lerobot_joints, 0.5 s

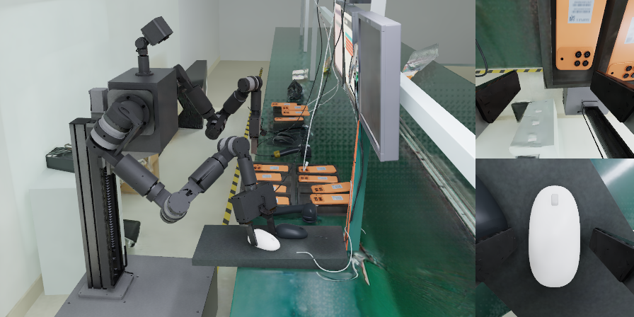R joints 142 -83 43 86 25 -113 -99, 459 -335 56, 26 -15 -95, -58 -82 -2, 86. L joints -120 -77 111 -115 -33 135 -38, 373 413 99, -1 -2 -100, 1 -100 2, 86. Camera 534 -1775 846, -10 93 -34, 99 11 0
{"right_j1.pos": 141.5, "right_j2.pos": -83.2, "right_j3.pos": 42.8, "right_j4.pos": 86.3, "right_j5.pos": 25.1, "right_j6.pos": -113.2, "right_j7.pos": -99.3, "right_grip.pos": 100, "left_j1.pos": -120.3, "left_j2.pos": -76.8, "left_j3.pos": 111.4, "left_j4.pos": -114.5, "left_j5.pos": -33.2, "left_j6.pos": 135.3, "left_j7.pos": -37.8, "left_grip.pos": 100}

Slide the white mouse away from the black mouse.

{"right_j1.pos": 141.1, "right_j2.pos": -83.2, "right_j3.pos": 42.6, "right_j4.pos": 85.8, "right_j5.pos": 24.7, "right_j6.pos": -112.5, "right_j7.pos": -98.9, "right_grip.pos": 56, "left_j1.pos": -120.3, "left_j2.pos": -76.8, "left_j3.pos": 111.4, "left_j4.pos": -114.5, "left_j5.pos": -33.2, "left_j6.pos": 135.3, "left_j7.pos": -37.8, "left_grip.pos": 100}
